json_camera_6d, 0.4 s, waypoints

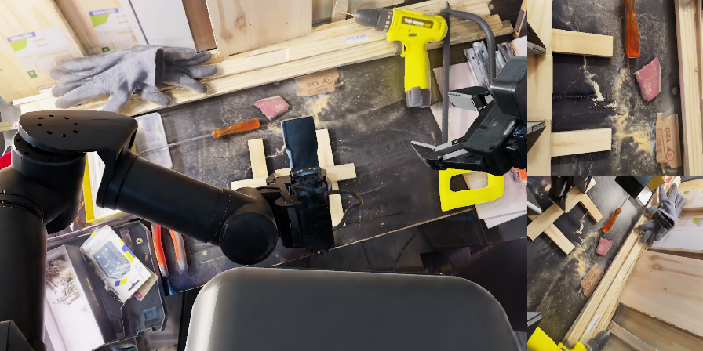R 244 -76 628, -55 -29 78, 62 -77 15, 87. L 57 5 793, -6 -23 97, 99 -16 3, 64. Camera 836, 0 -19 -98
{"right": {"position": [0.244, -0.076, 0.628], "rotation": [-0.557, -0.569, -0.604, 0.621, -0.769, 0.152], "gripper": 0.087}, "left": {"position": [0.057, 0.005, 0.793], "rotation": [-0.144, -0.961, -0.235, 0.987, -0.155, 0.028], "gripper": 0.064}}

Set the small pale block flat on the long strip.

{"right": {"position": [0.244, -0.076, 0.628], "rotation": [-0.557, -0.569, -0.605, 0.621, -0.769, 0.152], "gripper": 0.087}, "left": {"position": [0.055, 0.008, 0.817], "rotation": [-0.140, -0.961, -0.239, 0.988, -0.151, 0.030], "gripper": 0.081}}
